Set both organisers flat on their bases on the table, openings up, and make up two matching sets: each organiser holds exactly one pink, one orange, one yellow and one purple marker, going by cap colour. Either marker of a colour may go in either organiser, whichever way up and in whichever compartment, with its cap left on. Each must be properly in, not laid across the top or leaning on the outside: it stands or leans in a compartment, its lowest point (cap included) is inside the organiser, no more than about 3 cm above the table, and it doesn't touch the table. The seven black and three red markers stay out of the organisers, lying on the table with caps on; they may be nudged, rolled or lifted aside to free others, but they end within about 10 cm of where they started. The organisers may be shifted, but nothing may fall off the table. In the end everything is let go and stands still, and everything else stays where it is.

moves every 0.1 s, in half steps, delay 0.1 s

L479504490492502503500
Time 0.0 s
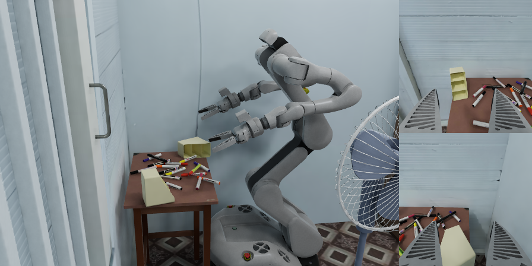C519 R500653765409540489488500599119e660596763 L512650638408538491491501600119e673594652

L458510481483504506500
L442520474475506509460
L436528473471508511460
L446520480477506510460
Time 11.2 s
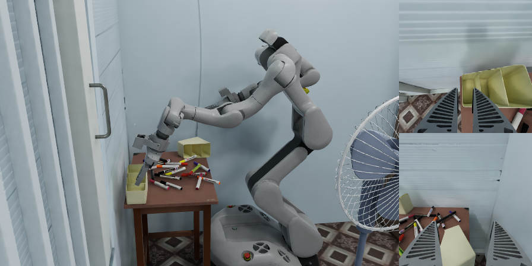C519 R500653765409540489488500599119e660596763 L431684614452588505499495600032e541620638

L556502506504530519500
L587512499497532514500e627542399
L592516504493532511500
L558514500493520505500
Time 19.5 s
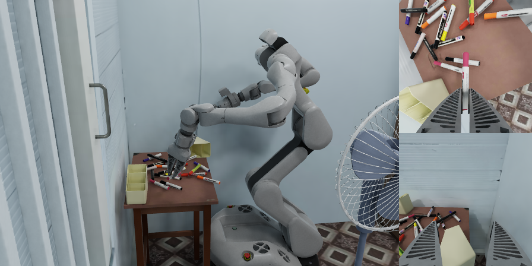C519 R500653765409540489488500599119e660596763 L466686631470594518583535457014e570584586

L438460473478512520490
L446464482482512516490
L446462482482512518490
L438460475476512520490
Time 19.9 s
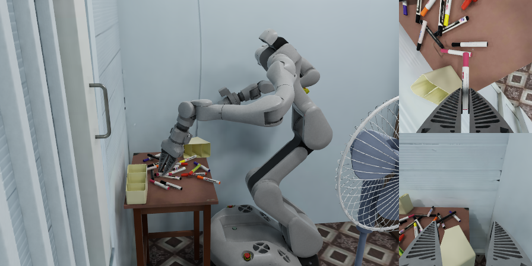C519 R500653765409540489488500599119e660596763 L456679625460591508575538446014e567583586

L453468487482510514490
L452468493480512516490
L443464486474516519490
L439460491472518521490
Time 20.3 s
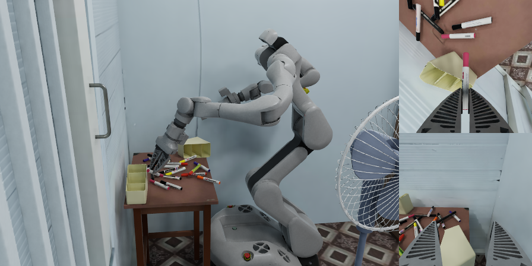C519 R500653765409540489488500599119e660596763 L446674620450586497567536435014e565583587

L441460492470518521490
L446464498470518521490
L447466502470518521490
L453470505470518519490
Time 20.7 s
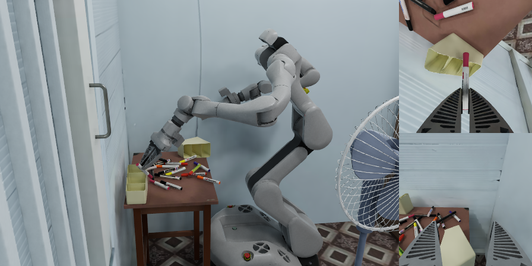C519 R500653765409540489488500599119e660596763 L435667617437576485553528420014e562585589

L457474507470518519490
L459476510470518519490
L463480510470518519490
L468484513470520517490
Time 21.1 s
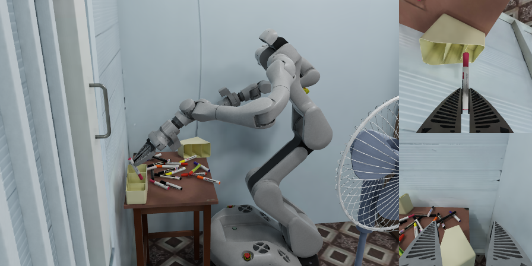C519 R500653765409540489488500599119e660596763 L426663617426563478540515410014e560587590

L474490515470520517490
L477500508481512510490
L480506500491506505490
L479500492496502504490
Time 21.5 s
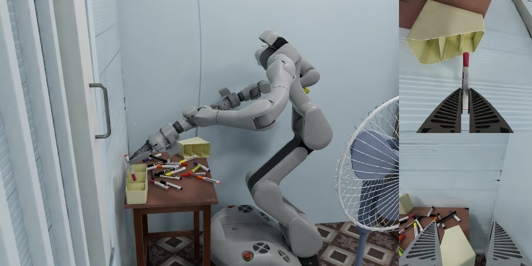C519 R500653765409540489488500599119e660596763 L421662618418552476529502404014e558590592

L481498494
L482496496498502502490
L484498498496502502490
L484498496
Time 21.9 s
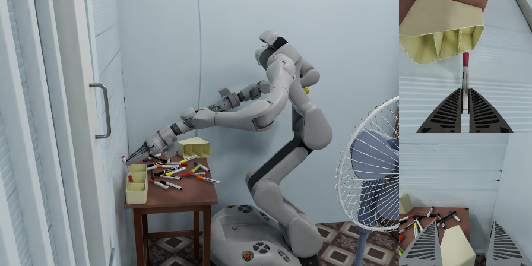C519 R500653765409540489488500599119e660596763 L418663617417551476528500404014e557590593

L486498499498502502490
L486496497498502504490
L492496497
L494496499
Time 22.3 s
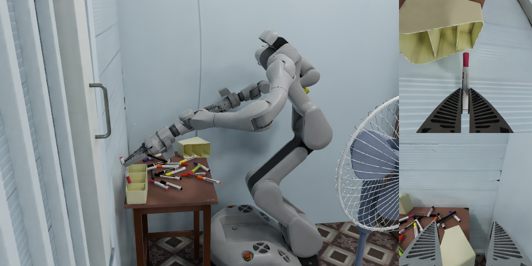C519 R500653765409540489488500599119e660596763 L417663616417550476527499404014e556591593

L496494502
L496496502
L496494502
L496494502
L498496500
L498496500
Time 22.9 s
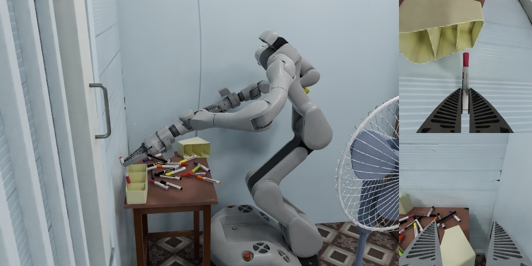C519 R500653765409540489488500599119e660596763 L416663616416549476527499404014e556591593

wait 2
L502514502498502496490
L506530503497502492490
L514554503497502494490
L518568504
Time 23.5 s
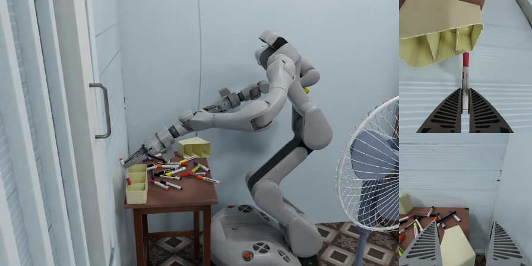C519 R500653765409540489488500599119e660596763 L417666617417551476526498404014e556592594

L520576502
L520572502
L516558502
L514546503
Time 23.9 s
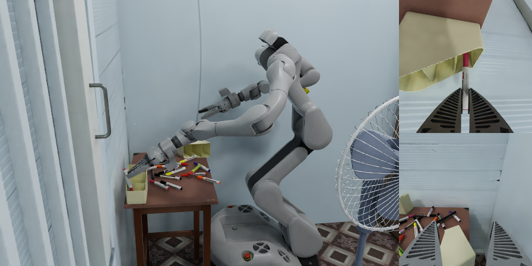C519 R500653765409540489488500599119e660596763 L420679617417551476526497403014e556597596

L508526501500500498519
L504512500500500498519
L514488503500500500516
L527470509
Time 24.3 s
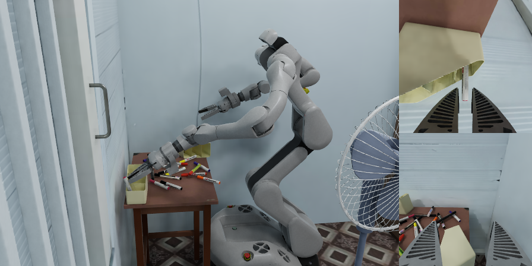C519 R500653765409540489488500599119e660596763 L421682617417551476526497403030e557598596

L547460511499500494500
L559460512497500490500
L562480525496504485500e526480481
L563502535494508481500e519490488
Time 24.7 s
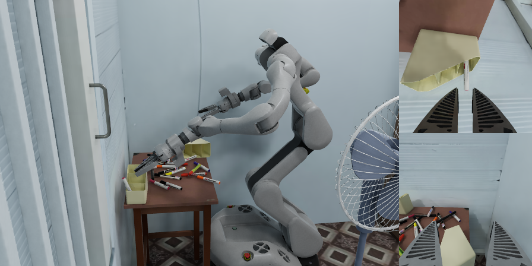C519 R500653765409540489488500599119e660596763 L429675621419554476526495403031e560594592

L572528544494510477500
L568524543496510477500
L564516543496512479500
L560510543496512479500
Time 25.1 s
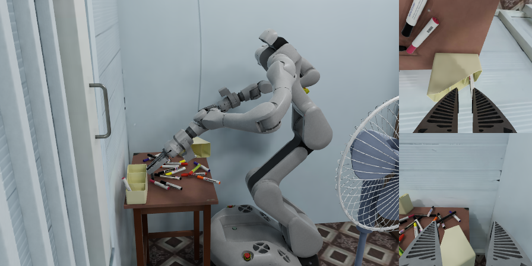C519 R500653765409540489488500599119e660596763 L442678629426564479519490402031e562592591

L562512543498512480500
L560512543498514480500
L562512541496514479500
L562512543496516479500
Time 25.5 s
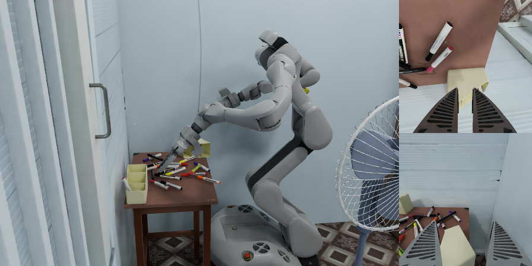C519 R500653765409540489488500599119e660596763 L454681638434574485509487401031e562589590

L559512547498516480500
L556512542498516480500
L558512544498518478500
L559512547499520476500
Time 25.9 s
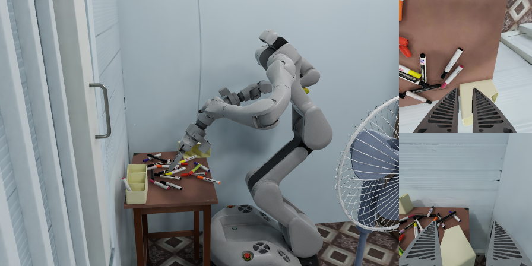C519 R500653765409540489488500599119e660596763 L466684647444583490496486401031e561588590

L546506539498518482500
L544508537498518480500
L556512540499522476500
L537506530500516484500
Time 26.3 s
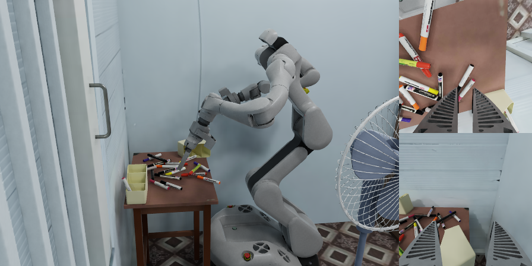C519 R500653765409540489488500599119e660596763 L477686655457590496482487402031e557587592

L537506528500518482500
L550512538499524474500e454474519
L550512540497528472500e443468526
L532498538499526476500
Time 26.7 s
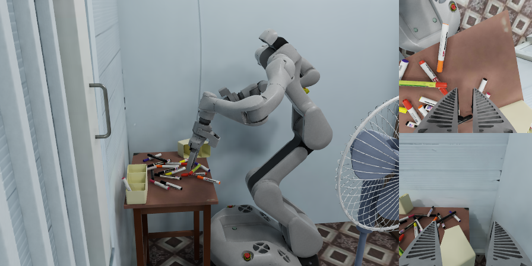C519 R500653765409540489488500599119e660596763 L490691663476597501464492407031e549585596

L532502536501526476500
L535508534501528474500
L522504522500518484500e457466530
L516504520501508494500e472466515
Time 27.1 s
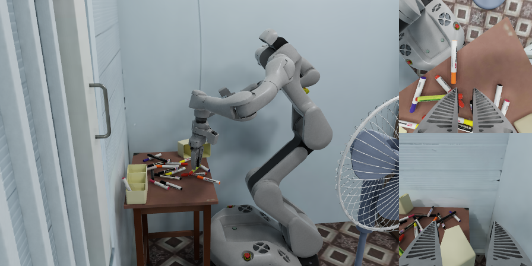C519 R500653765409540489488500599119e660596763 L497693668491600504450499413031e541582601

L500500516
L508506515500502500500
L515510514
L515510512e487482509
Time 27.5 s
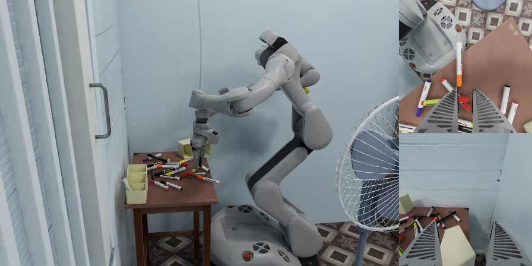C519 R500653765409540489488500599119e660596763 L498694671492600504448500414031e538578603

L515510510e487476507
L495496510
L499498508
L507504507
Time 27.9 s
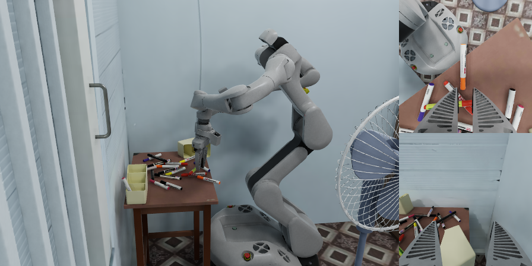C519 R500653765409540489488500599119e660596763 L501696673493600504448500414031e536576604

L509506507500502498500e491488507
L508506505e489484509
L492494503
L492496499
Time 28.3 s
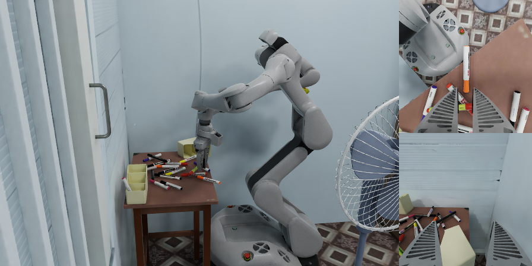C519 R500653765409540489488500599119e660596763 L503697674494600504447501415031e535575605

hold
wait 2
L498524500498500500500
L494548501496500498500
L502556504
